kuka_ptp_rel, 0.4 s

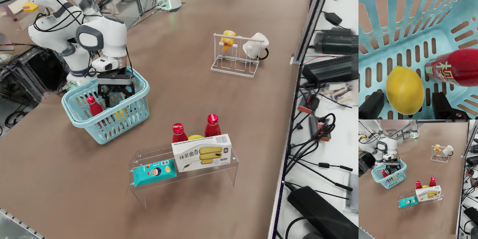R joints -33 -15 18 -168 -35 149 72, 292 -142 76, -8 -34 -94, -82 -51 26, 64. Camera 876 -620 727, -33 57 -75, 91 39 -11

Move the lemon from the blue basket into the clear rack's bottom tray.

PTP_REL {A1 -3.49, A2 5.38, A3 0.41, A4 1.34, A5 -9.11, A6 2.72, A7 6.88}
